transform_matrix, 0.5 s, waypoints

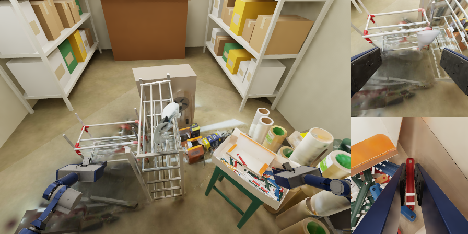R 551 -527 480, 62 5 -78, 24 -96 13, 11. L 574 382 500, 74 1 -67, -1 -100 -2, 86. Base. Camera 119 -1 1243, 73 -1 -68, 0 -100 2
right matrix: 0.742 0.245 0.624 0.551 0.272 -0.961 0.054 -0.527 0.612 0.129 -0.780 0.480; gripper: 0.011
left matrix: 0.674 -0.010 0.739 0.574 -0.020 -1.000 0.005 0.382 0.738 -0.018 -0.674 0.500; gripper: 0.086
base: 0.000 0.000 0.000

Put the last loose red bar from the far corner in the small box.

right matrix: 0.718 0.275 0.639 0.547 0.286 -0.954 0.089 -0.517 0.634 0.120 -0.764 0.501; gripper: 0.000
left matrix: 0.674 -0.011 0.739 0.574 -0.021 -1.000 0.005 0.382 0.739 -0.018 -0.674 0.500
